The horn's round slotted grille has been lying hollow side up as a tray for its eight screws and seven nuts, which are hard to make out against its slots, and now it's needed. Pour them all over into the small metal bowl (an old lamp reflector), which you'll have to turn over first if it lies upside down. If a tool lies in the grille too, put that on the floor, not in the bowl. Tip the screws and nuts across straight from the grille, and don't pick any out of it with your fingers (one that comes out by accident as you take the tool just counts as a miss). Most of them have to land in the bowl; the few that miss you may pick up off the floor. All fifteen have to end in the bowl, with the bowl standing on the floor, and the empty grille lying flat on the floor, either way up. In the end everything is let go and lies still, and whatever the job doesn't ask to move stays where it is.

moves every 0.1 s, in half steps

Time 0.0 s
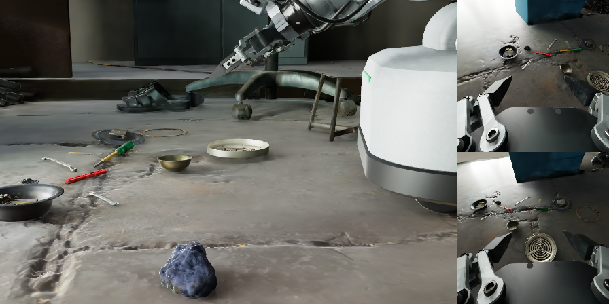C512 R509525601420560496498504600101e653445611 L495523506424559527530495595102e633445459

R487526509502484500486
R475552519502468498486
R481540528504478499489
R481540528504478499484
R477554517502468498486
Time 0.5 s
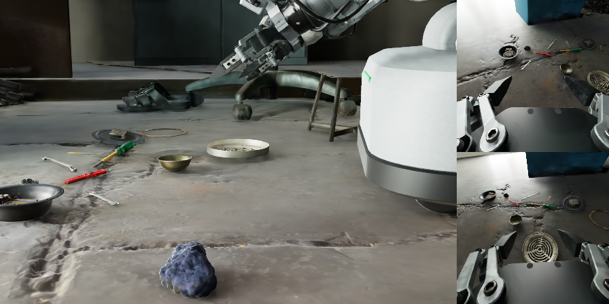C512 R505534603423560479476504597081e646449624 L495523506424559527530495595102e633445459

R479540527506478499490
R479542525504478499483
R477554517502468498486
R479542529504480499490
R480544524504478499484
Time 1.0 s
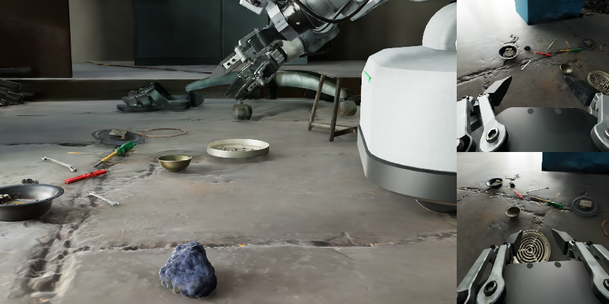C512 R500544607430561464456502590061e632453637 L495523506424559527530495595102e633445459

R481556516502466498486
R479542529506478499489
R483540526504482497483
R486542511502476498485
R477542527504478499490
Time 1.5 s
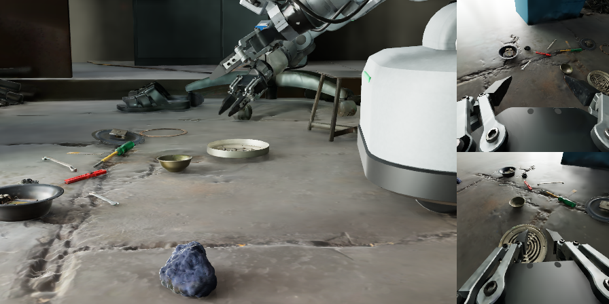C512 R495554611440563450437501577037e617458645 L495523506424559527530495595102e633445459

R488526519502488500500
R494524511502490498486
R494522509502488498486
R486520513502488500490
R490518512502490500500
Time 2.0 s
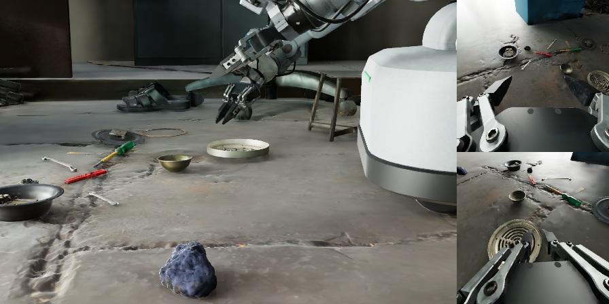C512 R493559613446564445429501570023e608460647 L495523506424559527530495595102e633445459

R494516509502492500500
R495514507502492500500
R493514506502492500500
R493514507500492500500
R495510505
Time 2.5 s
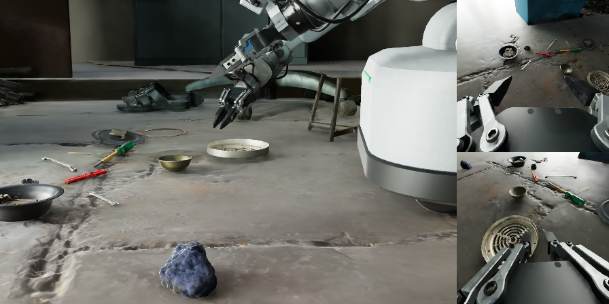C512 R491562615450564442424500565023e602462647 L495523506424559527530495595102e633445459

R498508502
R500502498
hold
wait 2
R493522493
R487540486
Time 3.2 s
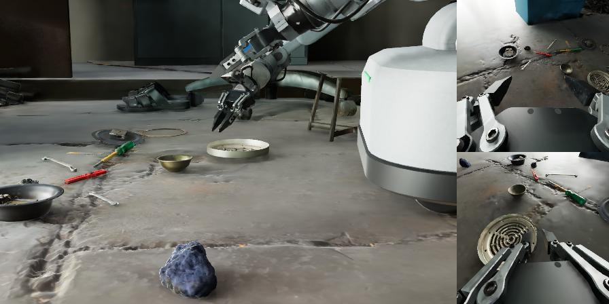C512 R490565614450564441424500565023e600463646 L495523506424559527530495595102e633445459

R487540484
R493534493
R493528497
R498520498
R498508500502500500477
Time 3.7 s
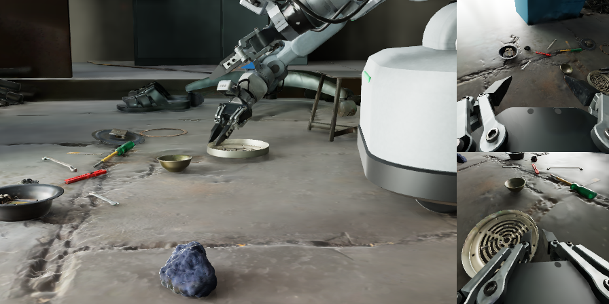C512 R489572612451564441424500565018e595467643 L495523506424559527530495595102e633445459

R498502502502500500477
R500500500500500500486
hold
hold
hold
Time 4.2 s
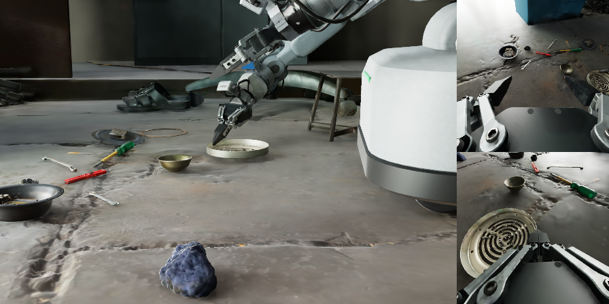C512 R489572612451565442424500565002e596466643 L495523506424559527530495595102e633445459

R498480500
R500460500
R500468502
R500488500
R502500498
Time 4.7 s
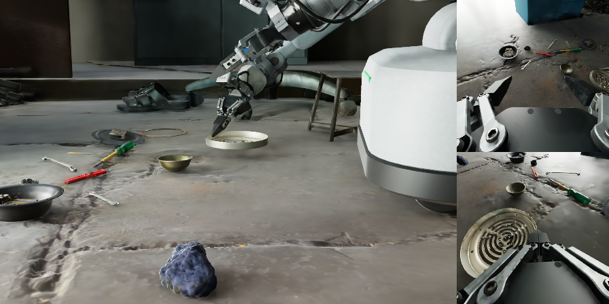C512 R488567612450564442424500565002e597465645 L495523506424559527530495595102e633445459

hold
R472478481502492500498
R442458465502482500498
R416454460505478503498
R419472465507480505498
R440490465507482503498
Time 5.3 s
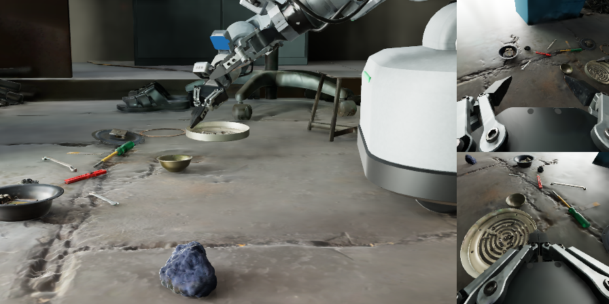C512 R475560604459566437415497552002e584466645 L495523506424559527530495595102e633445459

R440494467509482502498
R434492467511482504498
R436490466511482506498
R438490466514482507498
R438488466516482509498
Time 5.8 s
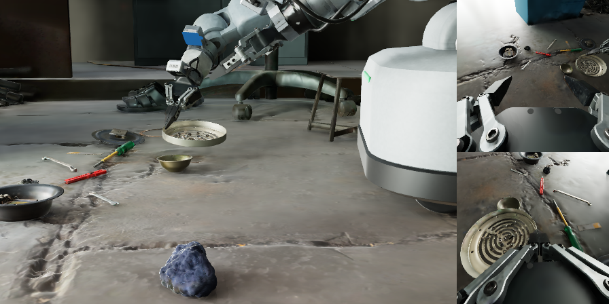C512 R460559596466572439408488537002e568467641 L495523506424559527530495595102e633445459

R447486468512484508498
R447480470514484509498
R445478470518482511498
R453478471514486509498
R457476470513488512498
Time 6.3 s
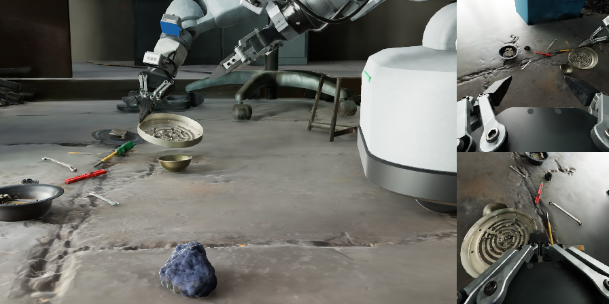C512 R448554589468577444405477522002e556465638 L495523506424559527530495595102e633445459

R465482477515488511498
R464480475513488512498
R471480479508492509498
R479488486507494507498
R481490488507494507498
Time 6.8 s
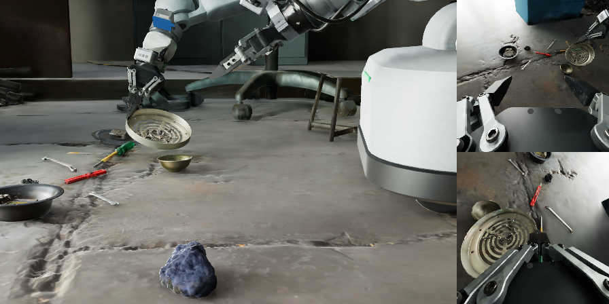C512 R442552585467579449406468512002e552464637 L495523506424559527530495595102e633445459

R481486486507494507498
R483488489505496505498
R485490489505496505498
R486492491505496505498
R485490489505496505498
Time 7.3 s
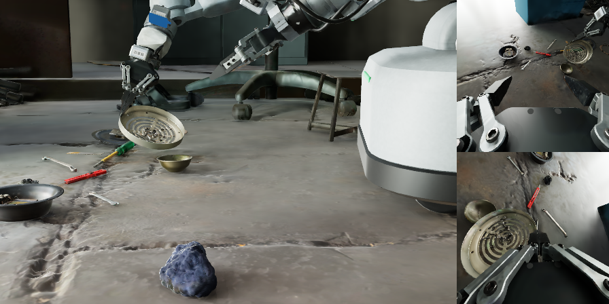C512 R439550582466581452407464506002e550464636 L495523506424559527530495595102e633445459

R486490491505496505498
R491494494
R495496497
hold
hold
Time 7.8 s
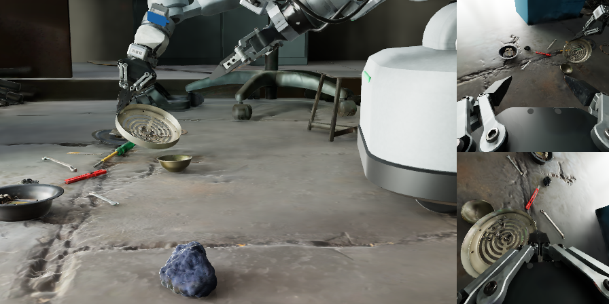C512 R438549581465581452407462504002e549464636 L495523506424559527530495595102e633445459

hold
hold
hold
hold
hold
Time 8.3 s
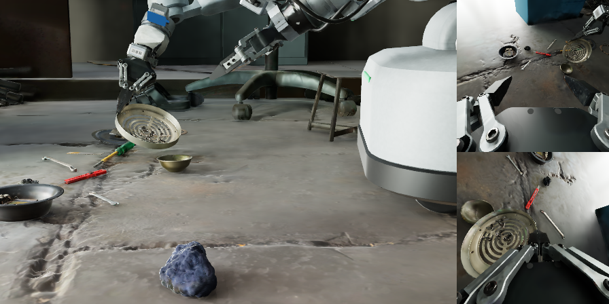C512 R437549581465581453407462504002e549464636 L495523506424559527530495595102e633445459

hold
hold
hold
hold
R496490478506490509498
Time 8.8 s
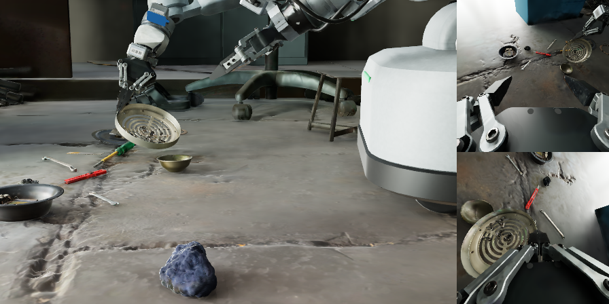C512 R437549581464581453408461503002e549464636 L495523506424559527530495595102e633445459

R493482456513478516498
R500474441516470519498
R506474442517470521498
R519478445515472523498
R528480447513472524498
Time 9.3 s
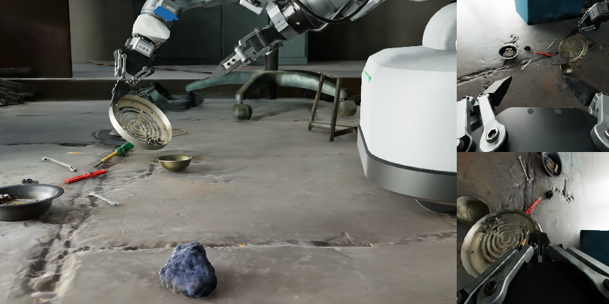C512 R437543569460580456419446476002e549463637 L495523506424559527530495595102e633445459

R536486448513472522498
R539486449513472524498
R540488455511472524498
R545490458509474525498
R544492465510474527498
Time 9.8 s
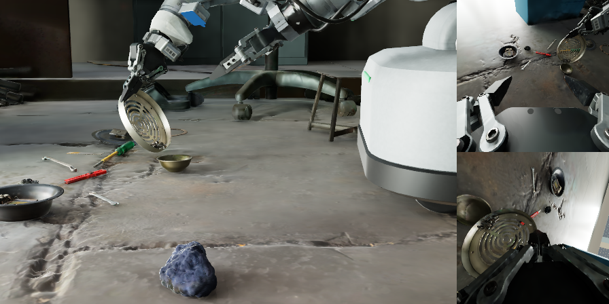C512 R445539559451575455442434453002e556463641 L495523506424559527530495595102e633445459

R544492465510474527498
R545494470508476527498
R547496472506476527498
R553500479506476527498
R551500481504478528498
